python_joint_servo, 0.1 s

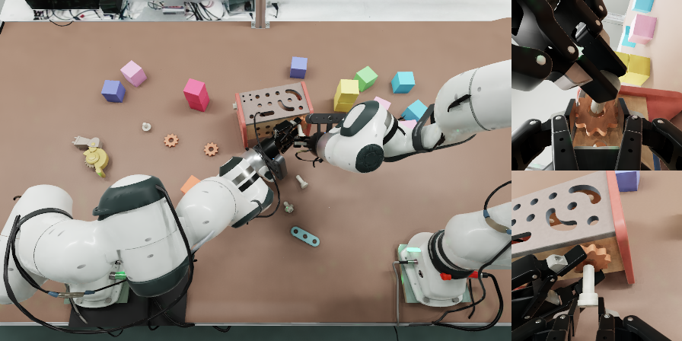R joints -6 11 50 -142 -113 163 145, 362 -126 126, 53 30 -79, 15 -95 -26, 25. L joints -102 56 39 -114 152 115 -121, 415 -115 125, 65 -76 7, -10 -17 -98, 51. Camera -87 27 1040, 35 0 -94, 0 -100 0
right.servo_j([-0.104, 0.188, 0.873, -2.470, -1.971, 2.852, 2.538])
right.gripper.move(0.025)
left.servo_j([-1.782, 0.974, 0.680, -1.998, 2.656, 2.012, -2.119])
left.gripper.move(0.051)

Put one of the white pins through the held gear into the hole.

right.servo_j([-0.110, 0.218, 0.862, -2.459, -1.981, 2.859, 2.529])
right.gripper.move(0.000)
left.servo_j([-1.777, 1.002, 0.681, -1.974, 2.634, 2.019, -2.135])
left.gripper.move(0.011)
